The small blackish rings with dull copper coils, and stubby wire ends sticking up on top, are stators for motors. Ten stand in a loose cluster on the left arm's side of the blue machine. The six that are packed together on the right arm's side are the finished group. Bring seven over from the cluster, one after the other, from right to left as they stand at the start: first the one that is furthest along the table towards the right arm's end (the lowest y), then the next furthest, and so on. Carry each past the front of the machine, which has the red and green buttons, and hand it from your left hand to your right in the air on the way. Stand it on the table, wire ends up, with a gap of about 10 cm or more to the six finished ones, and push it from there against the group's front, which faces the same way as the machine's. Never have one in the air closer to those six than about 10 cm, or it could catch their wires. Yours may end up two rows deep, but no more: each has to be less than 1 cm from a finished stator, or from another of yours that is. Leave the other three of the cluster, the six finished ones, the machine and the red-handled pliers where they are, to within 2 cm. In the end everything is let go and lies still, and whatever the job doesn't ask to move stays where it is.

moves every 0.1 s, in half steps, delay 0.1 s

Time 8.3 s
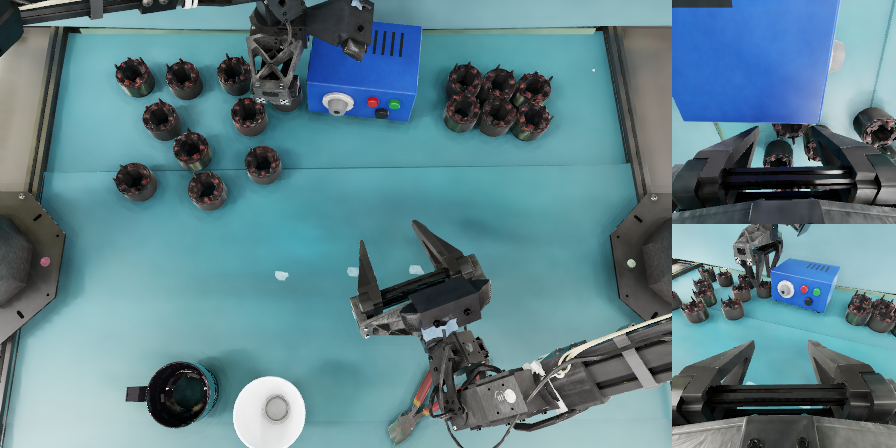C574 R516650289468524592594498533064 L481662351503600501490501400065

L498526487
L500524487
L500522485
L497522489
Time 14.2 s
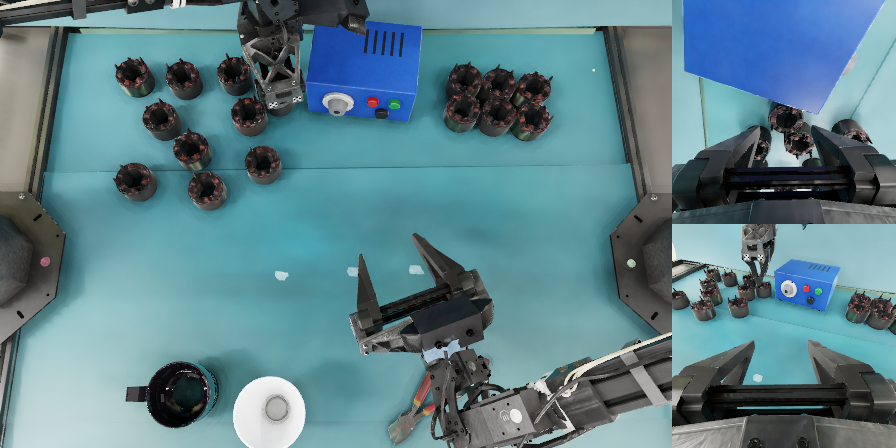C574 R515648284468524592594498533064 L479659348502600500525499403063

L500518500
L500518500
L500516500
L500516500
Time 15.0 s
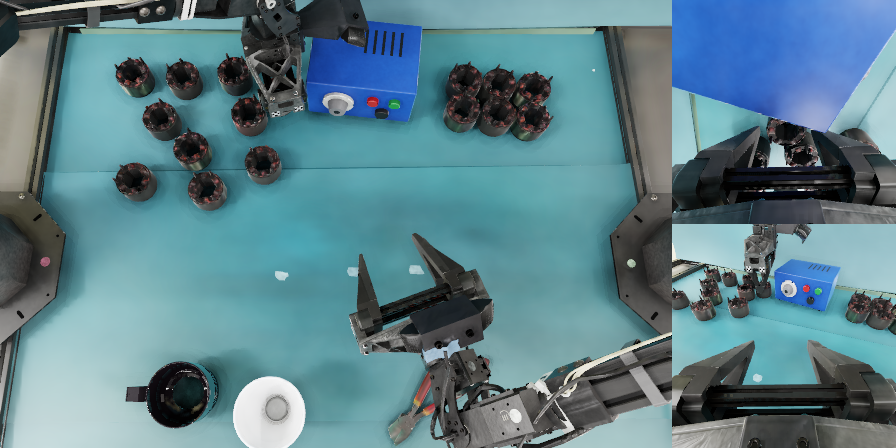C574 R515648284468524592594498533064 L479665348502600500525499403063

hold
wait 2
L500498500501500498460
L498500499500500500460
L500498500501500498471
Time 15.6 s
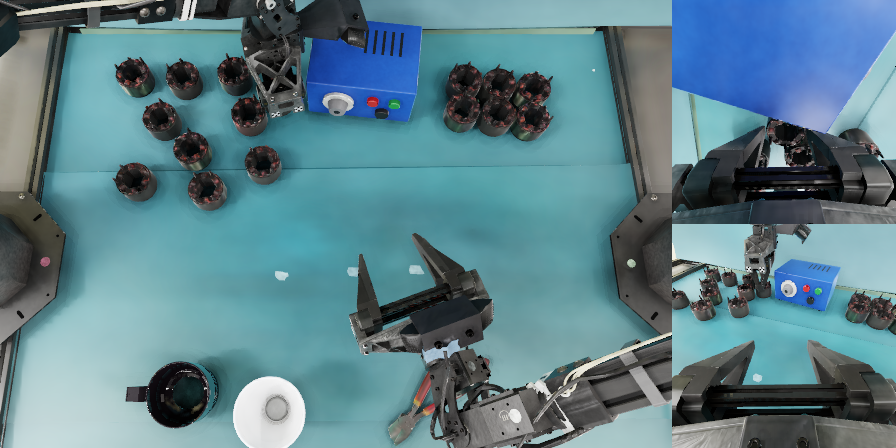C574 R515649284468524592594498533064 L479665348502600500525499403048

L499498502500500500475
L499498502500500500475
L498500499500500500475
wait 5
L500478500
L498458501
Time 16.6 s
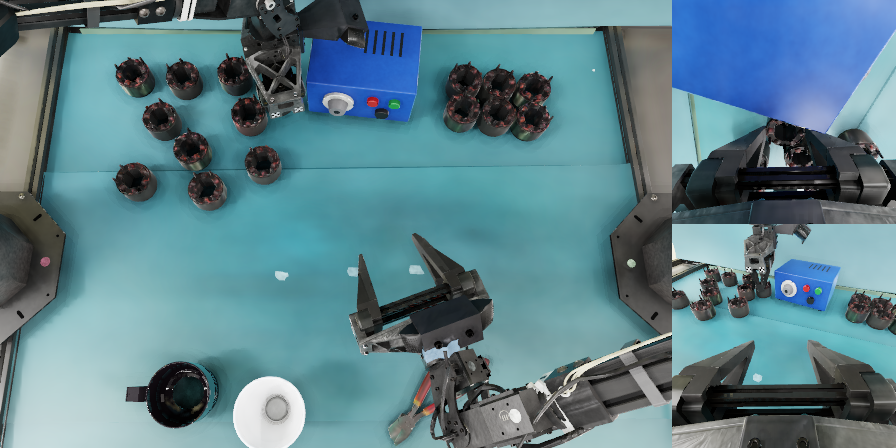C574 R515649284468524592594498533064 L479665348502600500525499403046

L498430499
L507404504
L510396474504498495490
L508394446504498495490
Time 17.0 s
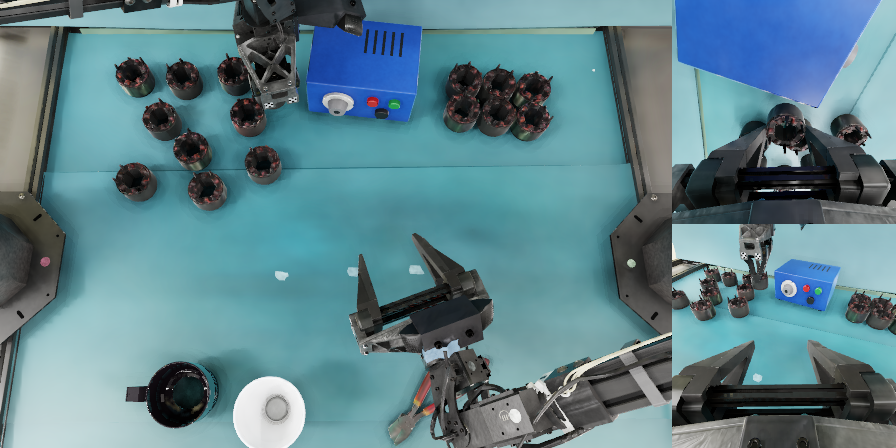C574 R515649284468524592594498533064 L477654347500600498526498404046

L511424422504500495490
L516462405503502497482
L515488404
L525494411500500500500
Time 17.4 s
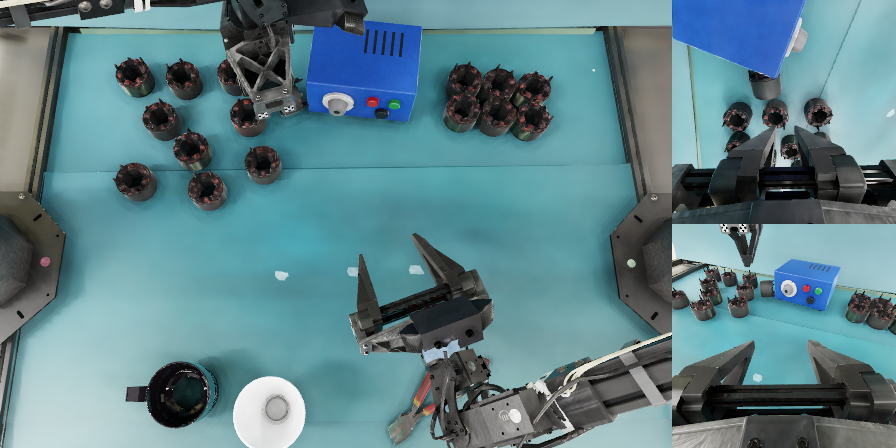C574 R515649284468524592594498533064 L478646335502600500528499404021

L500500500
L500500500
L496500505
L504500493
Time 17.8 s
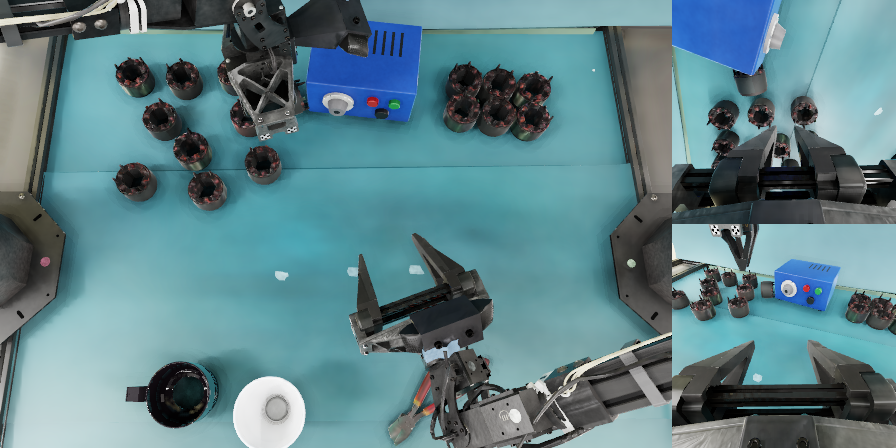C574 R515649284468524592594498533064 L478646331502600500528499404021

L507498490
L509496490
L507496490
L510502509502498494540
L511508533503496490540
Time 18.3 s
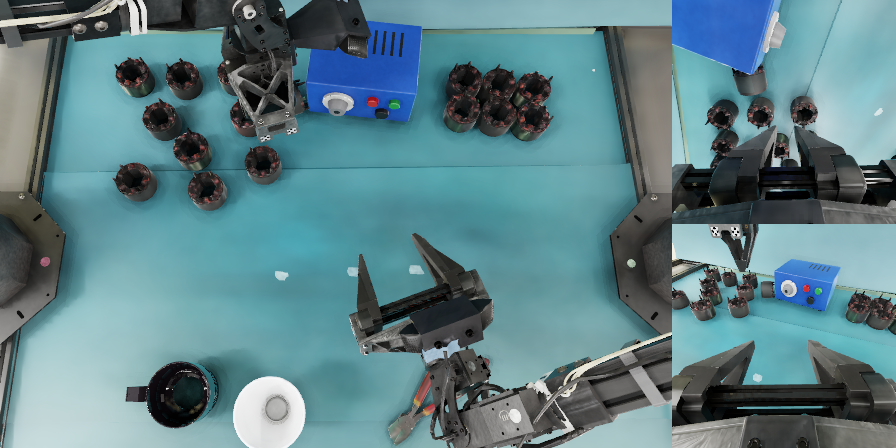C574 R515649284468524592594498533064 L479646330503600500528499404034

L511514552505492483529
L507520561508490481510
L503518547506492487500
L503522532503494489500
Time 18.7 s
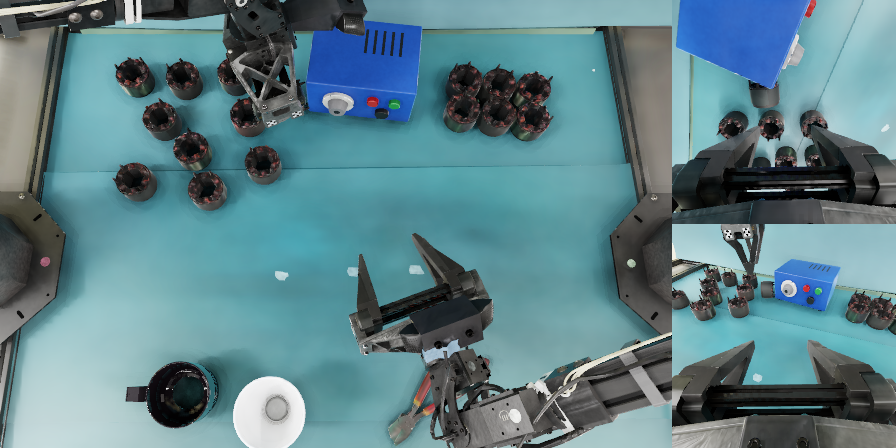C574 R515649284468524592594498533064 L480647337512599504532500405063

L503526524503494489500
L501530523503494489500
L499526525503494490500
L499518518502496494500
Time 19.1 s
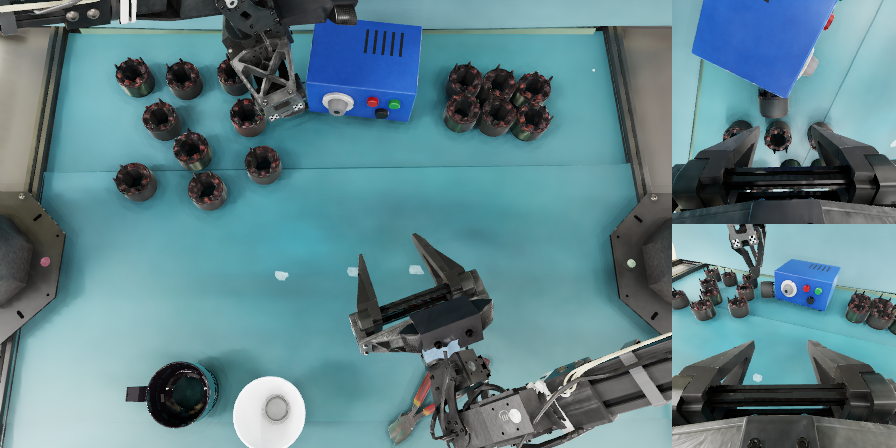C574 R515649284468524592594498533064 L481650341519598507535500406063

L500518513501498496500
L498522508501498496500
L498524508501498496500
L497526511501496496500
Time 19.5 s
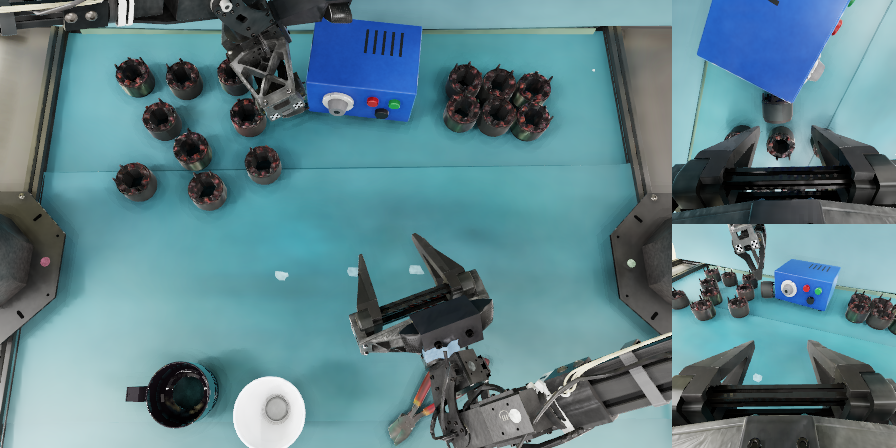C574 R515649284468524592594498533064 L482652342523597509537500407063

L497520510
L496516507
L494516505
L496512505
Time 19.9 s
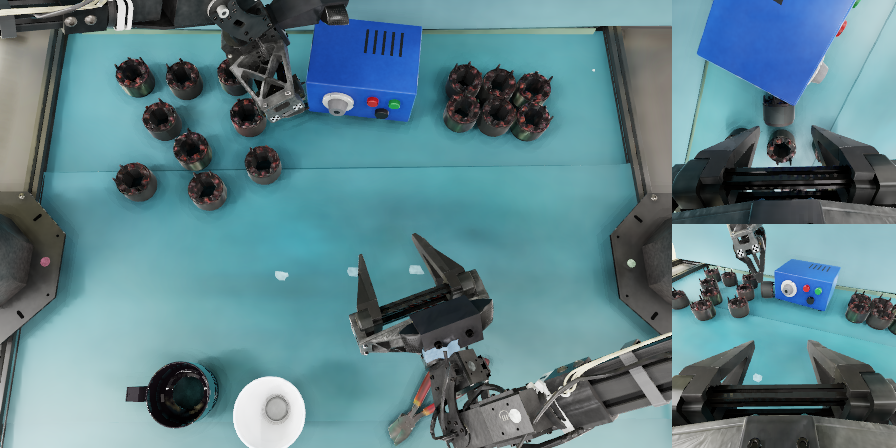C574 R515649284468524592594498533064 L482654343525596510538500407063

L496512505
L496512505
L498508506
L499506502
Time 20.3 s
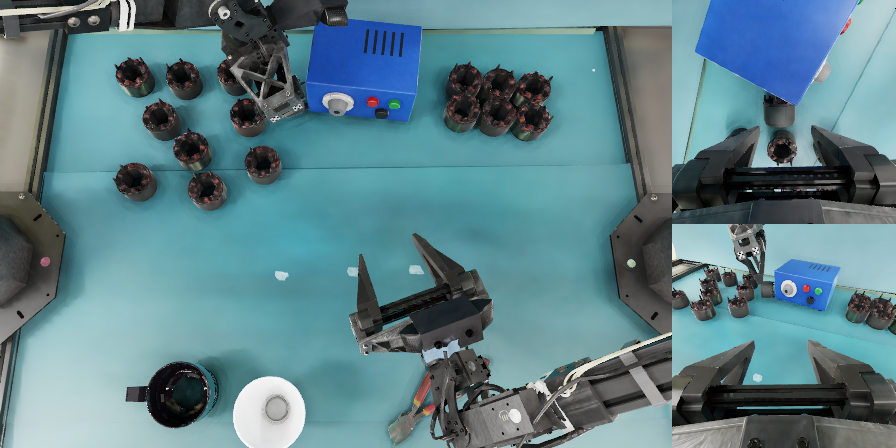C574 R515649284468524592594498533064 L481655343524597509538499408063

hold
hold
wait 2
L501520509501504498500
L503540518501506496500
